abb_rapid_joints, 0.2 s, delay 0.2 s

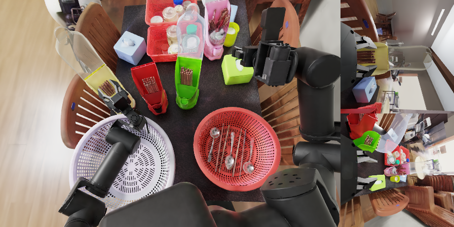R joints -14 -41 -22 -118 -122 70 -83, 463 -391 373, 73 -12 -67, -26 -96 -12, 49. L joints -31 17 -55 -78 28 -8 69, 595 135 245, 92 40 4, 40 -92 0, 53. Camera 131 -68 937, 34 -2 -94, -32 -94 -10
T_ROB_R: MoveAbsJ [-13.9,-41.0,-22.2,-118.1,-122.1,70.4,-83.1], vmax, fine, tool0;
T_ROB_R: g_MoveTo 49.4;
T_ROB_L: MoveAbsJ [-31.1,17.1,-54.8,-78.3,28.1,-7.6,69.3], vmax, fine, tool0;
T_ROB_L: g_MoveTo 53.5;

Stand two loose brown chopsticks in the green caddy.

T_ROB_R: MoveAbsJ [5.5,-42.4,-22.3,-123.5,-131.6,57.1,-87.7], vmax, fine, tool0;
T_ROB_R: g_MoveTo 46.5;
T_ROB_L: MoveAbsJ [-25.1,44.6,-49.0,-116.2,53.5,13.3,64.5], vmax, fine, tool0;
T_ROB_L: g_MoveTo 52.5;
